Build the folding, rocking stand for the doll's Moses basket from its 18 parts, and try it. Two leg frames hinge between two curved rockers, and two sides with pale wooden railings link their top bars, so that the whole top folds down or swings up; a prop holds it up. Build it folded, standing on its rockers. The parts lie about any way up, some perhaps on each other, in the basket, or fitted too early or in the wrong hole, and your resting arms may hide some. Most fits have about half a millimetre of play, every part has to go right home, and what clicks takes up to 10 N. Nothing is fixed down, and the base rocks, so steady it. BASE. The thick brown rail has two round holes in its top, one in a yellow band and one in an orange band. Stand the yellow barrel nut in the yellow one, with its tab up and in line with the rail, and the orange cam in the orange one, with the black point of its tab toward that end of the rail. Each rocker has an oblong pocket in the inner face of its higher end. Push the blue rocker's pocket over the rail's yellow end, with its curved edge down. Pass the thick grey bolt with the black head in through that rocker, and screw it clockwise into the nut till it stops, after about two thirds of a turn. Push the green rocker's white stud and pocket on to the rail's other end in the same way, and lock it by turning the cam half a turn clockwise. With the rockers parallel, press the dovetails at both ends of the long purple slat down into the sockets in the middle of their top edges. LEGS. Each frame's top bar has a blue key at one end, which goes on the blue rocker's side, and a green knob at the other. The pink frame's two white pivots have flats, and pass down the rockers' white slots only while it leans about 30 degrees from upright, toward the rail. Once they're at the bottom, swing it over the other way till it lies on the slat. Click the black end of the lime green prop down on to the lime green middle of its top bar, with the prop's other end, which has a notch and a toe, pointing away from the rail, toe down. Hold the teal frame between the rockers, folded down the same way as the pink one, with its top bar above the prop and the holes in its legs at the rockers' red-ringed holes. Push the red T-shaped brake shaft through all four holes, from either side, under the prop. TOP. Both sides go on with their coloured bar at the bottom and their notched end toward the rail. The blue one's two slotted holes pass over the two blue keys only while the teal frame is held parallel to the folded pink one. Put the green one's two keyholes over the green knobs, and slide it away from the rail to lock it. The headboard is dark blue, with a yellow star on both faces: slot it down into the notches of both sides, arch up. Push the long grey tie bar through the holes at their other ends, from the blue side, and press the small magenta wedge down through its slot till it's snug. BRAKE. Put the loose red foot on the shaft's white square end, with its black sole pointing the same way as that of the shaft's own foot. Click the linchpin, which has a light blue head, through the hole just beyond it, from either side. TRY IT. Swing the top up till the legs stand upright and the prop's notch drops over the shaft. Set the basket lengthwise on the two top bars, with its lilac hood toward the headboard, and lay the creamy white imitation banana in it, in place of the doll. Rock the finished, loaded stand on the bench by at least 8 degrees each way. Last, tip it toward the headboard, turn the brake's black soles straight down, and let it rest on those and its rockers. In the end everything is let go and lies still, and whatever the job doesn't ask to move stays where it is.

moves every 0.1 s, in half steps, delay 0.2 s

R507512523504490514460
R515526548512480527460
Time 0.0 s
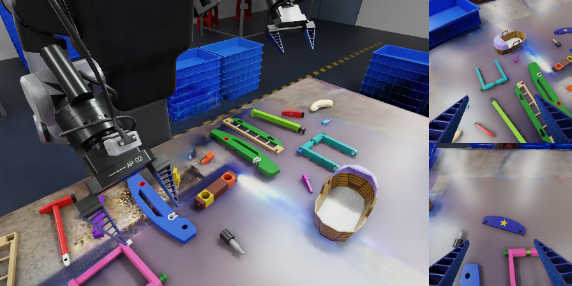C537 R473592316560556443431500427104e400590390 L564565457524558422404501470104e491524543

R520530577514472537460e503480426
R515534597517468542475e505476420
R505528586512472536487
R504518565510482523500
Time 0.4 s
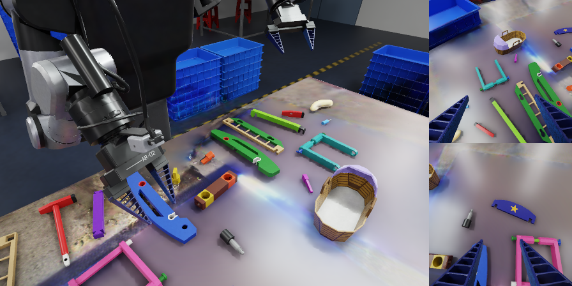C537 R475599331552576461446493416051e400586378 L564565457524558422404501470104e491524543

R489526581510478529500
R485532606511472537500
R479536616512468543500e532390387
R476536619513466544500
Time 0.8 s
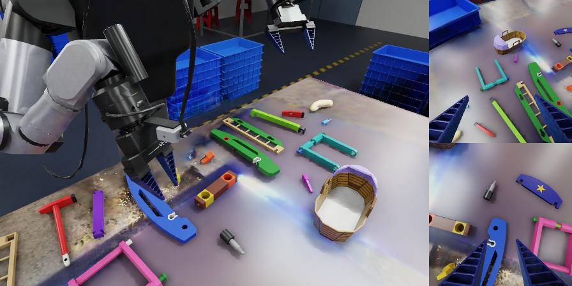C537 R474603346543587474458493409047e397575360 L564565457524558422404501470104e491524543

R482538619515464545500
R491540623518464548500
R498532596514472540500e606466503
R499524568507478529500e581476511
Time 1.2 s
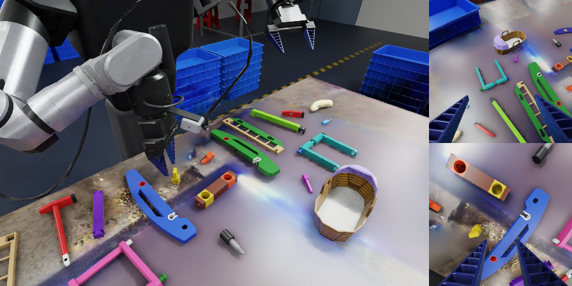C537 R470612375512599496487497401047e412559346 L564565457524558422404501470104e491524543

R499514530503490515500
R500506510
hold
hold
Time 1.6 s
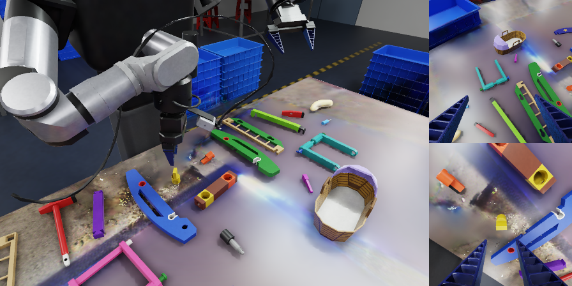C537 R470615384500600500497500400047e424555347 L564565457524558422404501470104e491524543

hold
R498534499500496500500
R496568499500494500500
R490568500
R493548499e496486489
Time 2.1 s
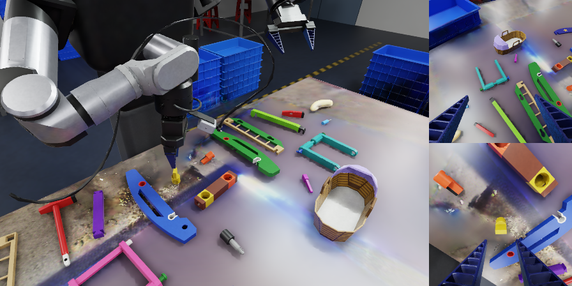C537 R471619384501600500498500400047e424556347 L564565457524558422404501470104e491524543

R498528499e504470483
R498514493
R500506497498500499460
R498502499500500500460
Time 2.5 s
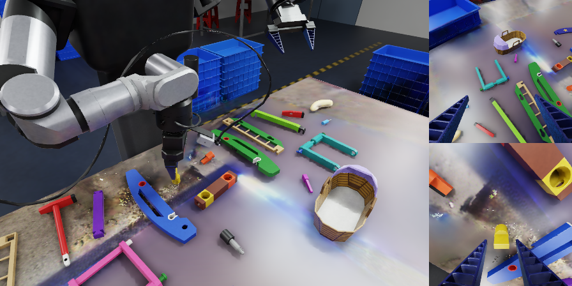C537 R469628384500600500499500400047e423555347 L564565457524558422404501470104e491524543

R500500500500500500467e501492496
R500500500500500500480
R500500497500500500480
R498500499500500500480
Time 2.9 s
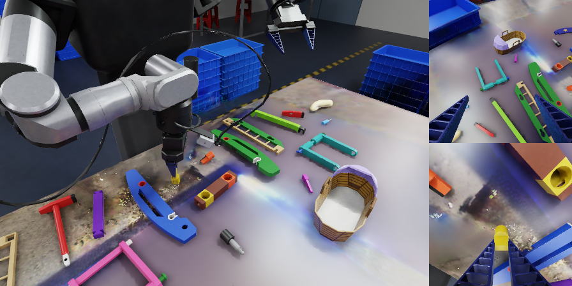C537 R469629384500600500499500400022e423555346 L564565457524558422404501470104e491524543

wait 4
R500478500
R500456500
R520444485500516500490
R533444472499530502490e528440484
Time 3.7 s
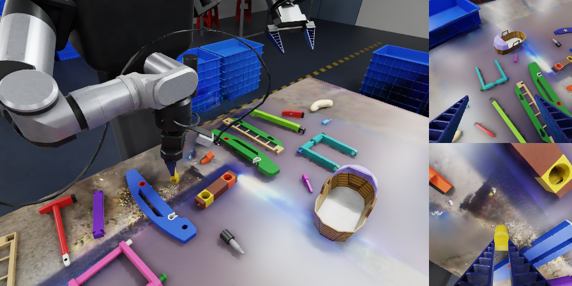C537 R469625384500600500499500400021e424551345 L564565457524558422404501470104e491524543

R556456453497550503490e534436486
R569470437496562502490
R578486435498568499490
R578496437500568497490
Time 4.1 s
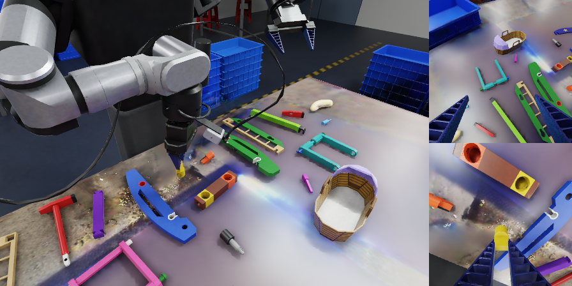C537 R476616377498600500472499404021e428544343 L564565457524558422404501470104e491524543

R562514452501552496490e524490509
R546528465501536496490e518494507
R519522482500516500490
R505508494
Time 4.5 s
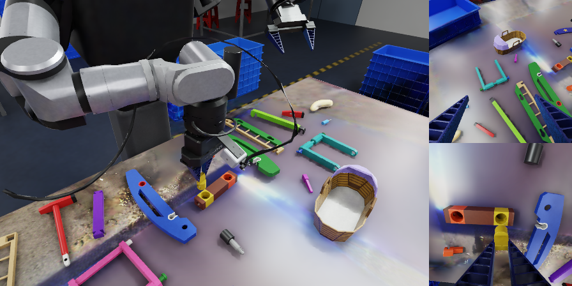C537 R491618366500600501434501425021e433542345 L564565457524558422404501470104e491524543

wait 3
R500504503
R500510503
R500512503
R499512502
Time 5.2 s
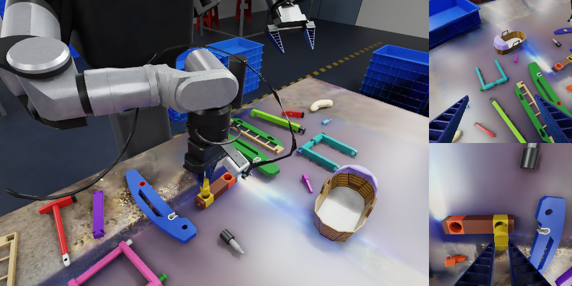C537 R492619365500600500433500426022e434542345 L564565457524558422404501470104e491524543

R500512500
R500512500
R499510502
R499510502
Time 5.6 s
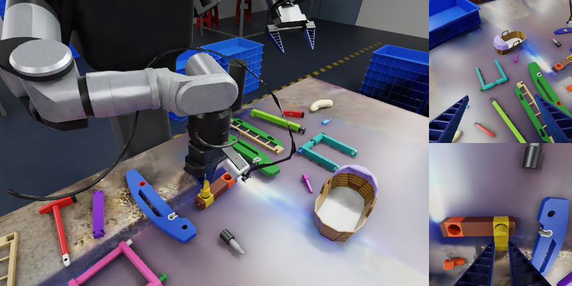C537 R492622365500600500433500426022e434543346 L564565457524558422404501470104e491524543

R500512500
R500514500
R500514500
R499508502
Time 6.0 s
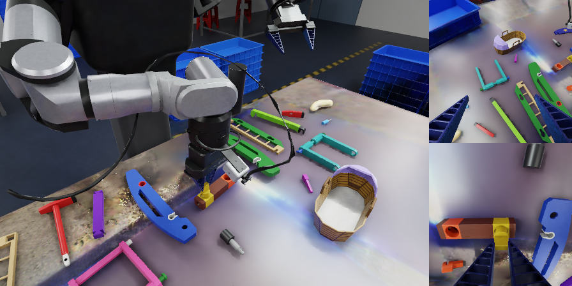C537 R492623365500600500433500426022e434544346 L564565457524558422404501470104e491524543

R499508502
R500512500
R499514502
R500508500
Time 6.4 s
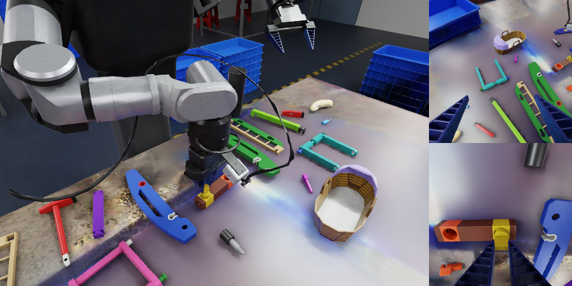C537 R492626365500600500433500426022e434545347 L564565457524558422404501470103e491524543

R500508500
R500510500
R499508502
hold
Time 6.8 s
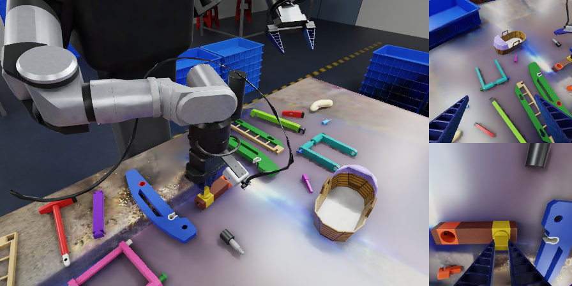C537 R492627365500600500432500426022e434545347 L564565457524558422404501470104e491524543

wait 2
R500502500500500500516
R500500500500500500516
R500500500500500500514
hold
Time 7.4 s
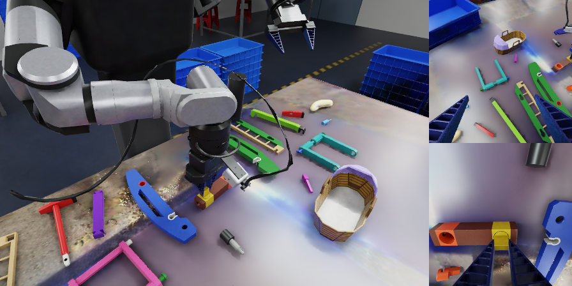C537 R492628365500600500432500426029e434546347 L564565457524558422404501470104e491524543

hold
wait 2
R500480500
R500460500
R504450498
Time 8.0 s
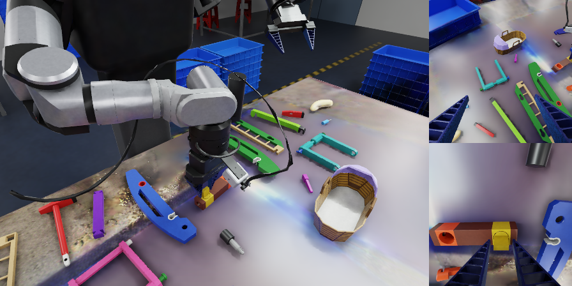C537 R491627365499600500433500426036e434545347 L564565457524558422404501470104e491524543

R504456498
R500476516499484492512
R499492533498468483512
R496504553500450477507
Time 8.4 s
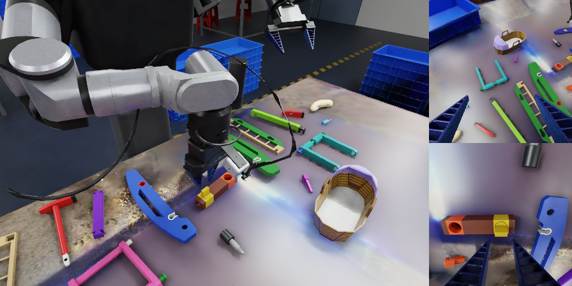C537 R492620366501600500434501425039e433542345 L564565457524558422404501470104e491524543

R492506561500442474500
R490506567498440473500
R490506567498440473500
R489506568498440473500
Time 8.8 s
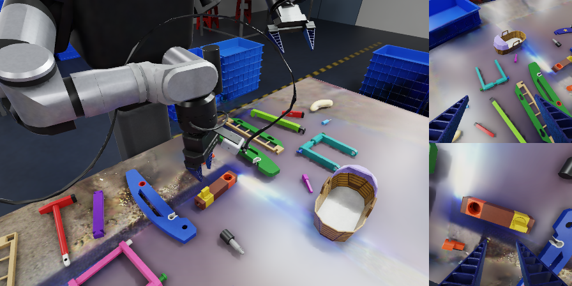C537 R492620376518598502465508407048e427544343 L564565457524558422404501470104e491524543

R490506567498440473500
R489506568500440474500e462526500
R489508565500442474500e460528501
R490506567501442473500
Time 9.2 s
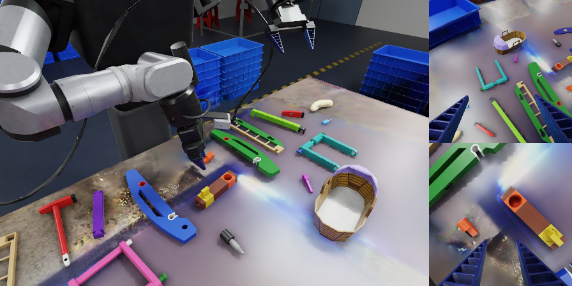C537 R491621391535592514517508402048e419547341 L564565457524558422404501470104e491524543

R490506567500442474500
R490506551499456479500
R491504537500468484500
R493504518501484493500
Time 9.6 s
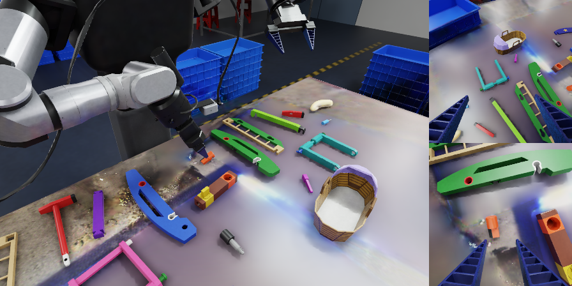C537 R490622404544585530555501416048e414550341 L564565457524558422404501470104e491524543

R497502503
R498500499
hold
hold
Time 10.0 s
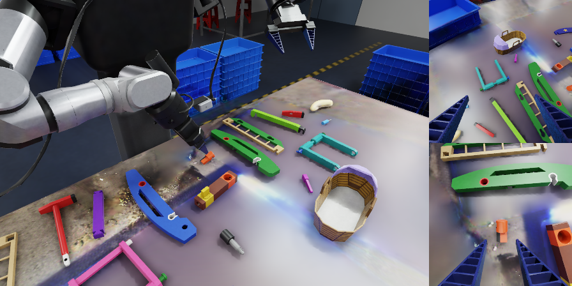C537 R489623406544583533561500420048e413551342 L564565457524558422404501470103e491524543

R509516505497500500500
R517532511494500501500
R517540517
R519540515496502502500
R518538512
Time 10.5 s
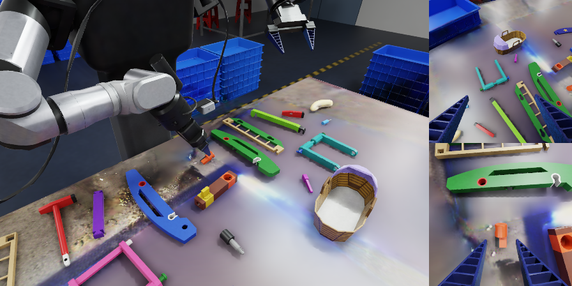C537 R492627408544584531561498421048e416554344 L564565457524558422404501470104e491524543

R517534514
R512524507
R506514505
R503506500500500500460
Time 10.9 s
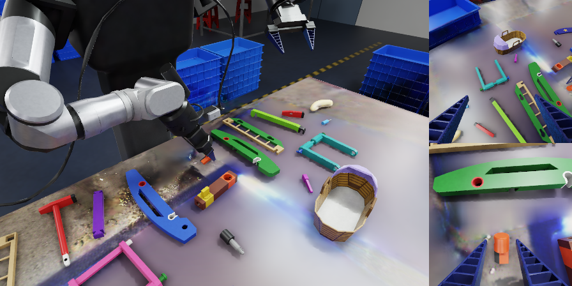C537 R495633410544585530560497420048e419558347 L564565457524558422404501470104e491524543

R502502501500500500460
R500500500500500500466
R500500500500500500478
R500500500500500500478
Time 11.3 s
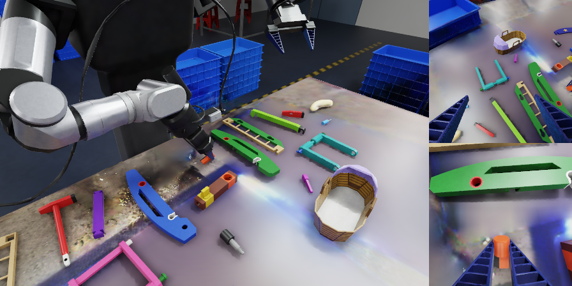C537 R495635410544585530560497420023e420559348 L564565457524558422404501470104e491524543

R500500500500500500478
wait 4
R500478500 L486516476492496514460
R500456500 L473530450482490526460
R524452489504516501490 L456546424473486540460
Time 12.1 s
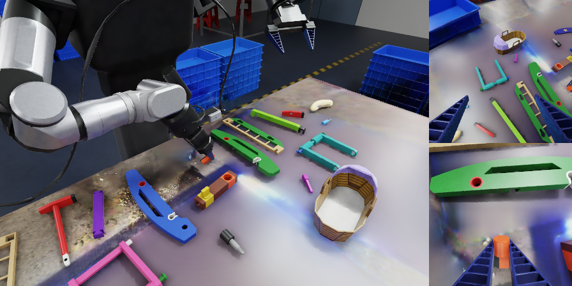C537 R495634410544585530560497420023e420559348 L564565456524558422405499469097e492525543

R543466478509534505490 L449554410468484546460
R565466467512550507490 L445560405467484548465
R575460460515558510490 L444558407467484548480
R581456457515560510490 L444558407467484548494
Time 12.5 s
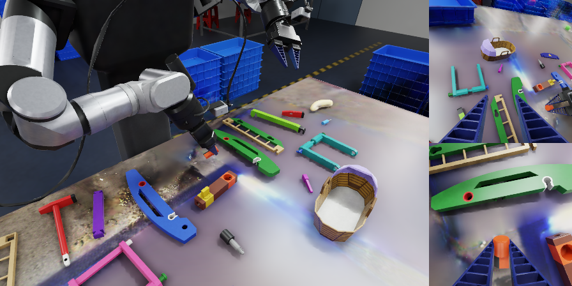C537 R501626407546585525541505409023e424557348 L556576439519546413416461462031e495530542

R579456456514562511490e547508530 L446556408467484548500
R579456459514562511490e554506535 L447556406467484548500
R579456459517564511490 L449558407466482549500
R578458457515562510490 L449558407466482549500
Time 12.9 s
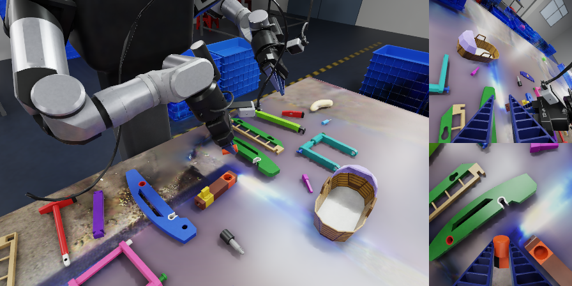C537 R515619399547587514502515401023e432557353 L546586422517532407436431465025e499541539

R578458457515562510490 L450558406467482551500
R575458458517562511490 L460546425474486538500
R576458456517562511490 L471534443480490528500
R560466466512550510490 L487518472490494515500
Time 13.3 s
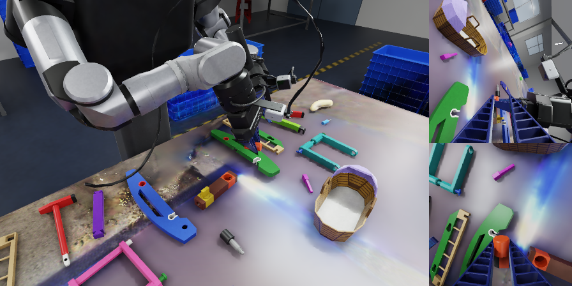C537 R532610390543590503452526416023e446553361 L536598403522515404471407479025e495564529

R544474474509536508490e542448521 L495506491
R521486486505518504490e521466506
R509494489498506499490
hold
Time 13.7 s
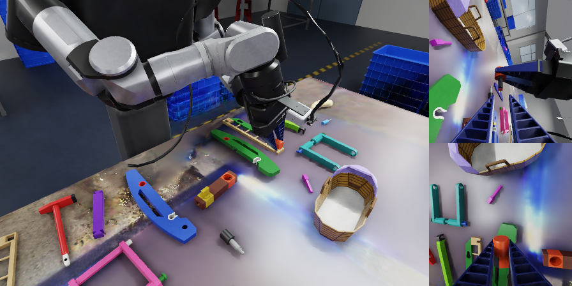C537 R541605386539592499431528433023e455546366 L534601399524512404478404482025e490571524

hold
hold
hold
L507500475498500499500
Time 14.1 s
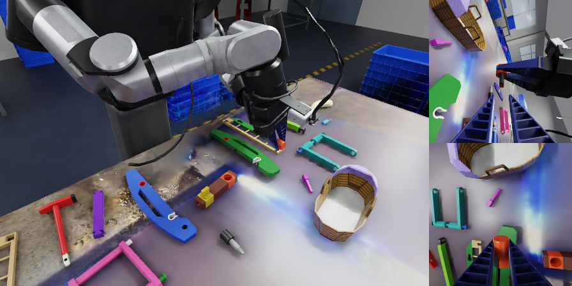C537 R542604385539592498430528434023e455545366 L534601399524512404478404482025e491572523

L515502453497500497500
L514504450
L513508459
L506506474
L504504485
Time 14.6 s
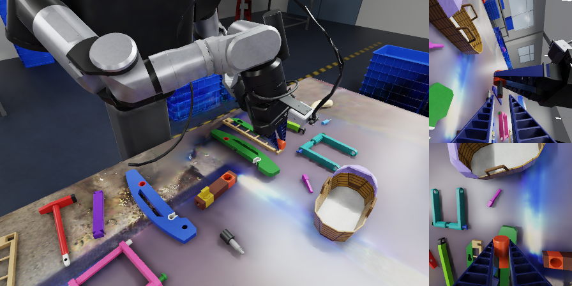C537 R542604385539592498430528434023e455545366 L536601391524510404477404484025e496575519

L501504496500500500475
L501502498501500498475
L500502500501500498488
L500498500498502499492
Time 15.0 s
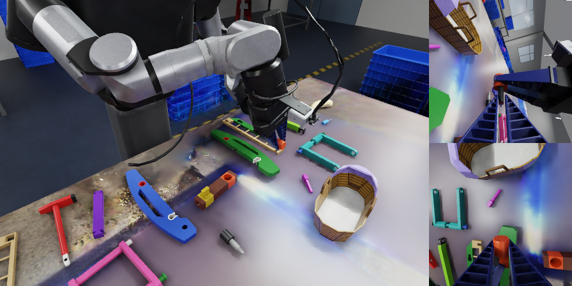C537 R542604385539592498430528434023e455545366 L537602388524511404477404484010e499576517

L500498500498500499492
L500498500500500500492
hold
hold
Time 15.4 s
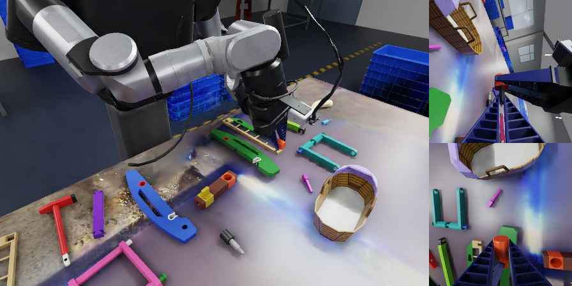C537 R542604385539592498430528434023e455545366 L537602389524511404477404483008e499576517

hold
hold
R500500500499500502515
R498500499499500502515
R498502499500500500513
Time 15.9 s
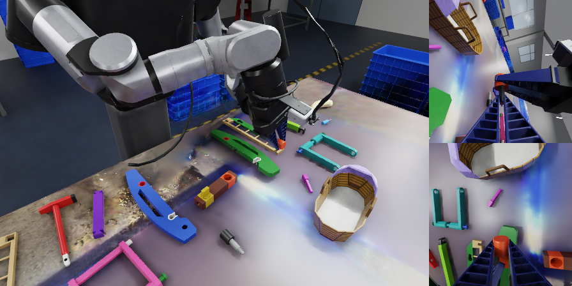C537 R542604385539592498430528434024e455545366 L537602389524511403477404483008e499576517

hold
hold
hold
hold
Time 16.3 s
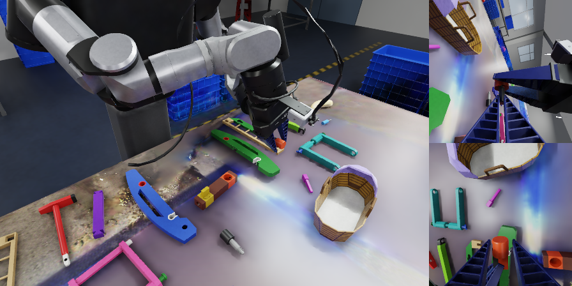C537 R542605385539592498430528434037e455545366 L537601388524511403476404484008e499576517

R490476502
R482454503
R483446502
R485452503
R460464486e471478456
R434472470e448486437
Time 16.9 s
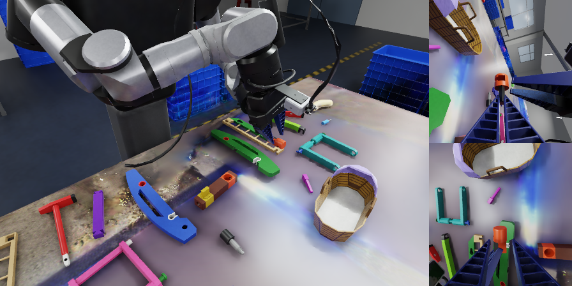C537 R538597385539592498430528434037e453543362 L537601388524511403476404484008e499576517

R405476449
R385474451
R380468445
R382468449
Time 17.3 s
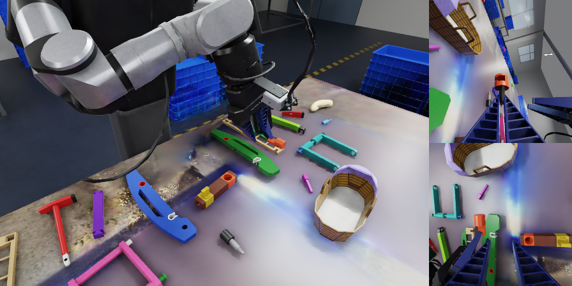C537 R523591378539592497430528434037e442541351 L537601388524511403476404484008e499576517

R382468446
R380468445e373470454
R405474455e393462468
R432480466
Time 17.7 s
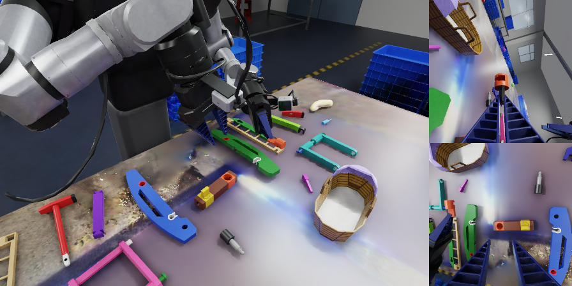C537 R495584365539592498430528434037e418539339 L537601388524511403476404484008e499576517

R467490487
R491496495
hold
hold
